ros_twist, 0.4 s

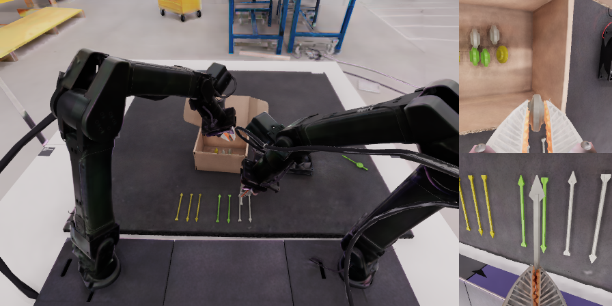R 184 -38 94, 2 47 -88, -4 -88 -47, 2. L 366 -2 134, 21 -42 -88, -10 -91 41, 9. Camera -220 2 629, 72 0 -69, 0 -100 0

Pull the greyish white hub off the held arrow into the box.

right_twist: {linear: {x: -0.004, y: -0.043, z: -0.044}, angular: {x: -0.55, y: 0.02, z: 0.01}}
right_gripper: {position: 0.000}
left_twist: {linear: {x: 0.074, y: 0.028, z: -0.062}, angular: {x: 0.55, y: 0.00, z: -0.04}}
left_gripper: {position: 0.000}
